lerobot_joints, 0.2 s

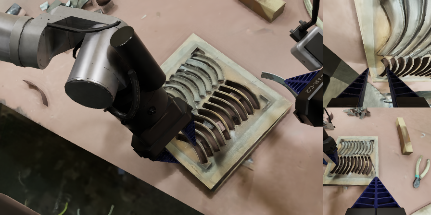R joints 85 -136 -100 -92 -136 55 -141, 459 -157 123, 23 67 -70, 95 -33 0, 2. L joints 73 165 92 -108 117 57 -51, 297 -18 29, -12 -32 -94, 94 -33 0, 46. Camera 203 -162 698, 22 31 -93, 41 -89 -20
{"right_j1.pos": 84.7, "right_j2.pos": -135.9, "right_j3.pos": -99.5, "right_j4.pos": -92.4, "right_j5.pos": -136.4, "right_j6.pos": 55.0, "right_j7.pos": -141.3, "right_grip.pos": 2, "left_j1.pos": 73.1, "left_j2.pos": 164.9, "left_j3.pos": 91.6, "left_j4.pos": -108.4, "left_j5.pos": 117.1, "left_j6.pos": 56.7, "left_j7.pos": -51.1, "left_grip.pos": 44}

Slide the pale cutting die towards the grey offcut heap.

{"right_j1.pos": 84.7, "right_j2.pos": -135.9, "right_j3.pos": -99.5, "right_j4.pos": -92.4, "right_j5.pos": -136.4, "right_j6.pos": 55.0, "right_j7.pos": -141.3, "right_grip.pos": 0, "left_j1.pos": 73.3, "left_j2.pos": 165.1, "left_j3.pos": 91.4, "left_j4.pos": -108.5, "left_j5.pos": 117.0, "left_j6.pos": 56.4, "left_j7.pos": -51.2, "left_grip.pos": 40}
